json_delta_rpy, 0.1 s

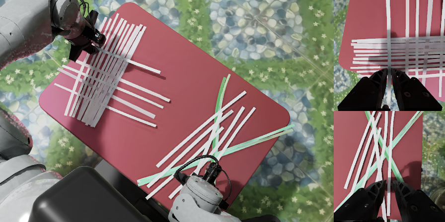R 215 -19 43, 30 5 -95, 15 -99 0, 19. L 304 471 49, 19 -11 -98, -94 -31 -15, 7. Camera 98 1 1040, 20 18 -96, 68 -74 0

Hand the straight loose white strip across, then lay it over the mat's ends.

{"right": {"position": {"x": 0.1, "y": 0.3, "z": -5.3}, "grip": 0.26}, "left": {"position": {"x": -0.6, "y": 0.2, "z": -5.2}, "grip": 0.00}}
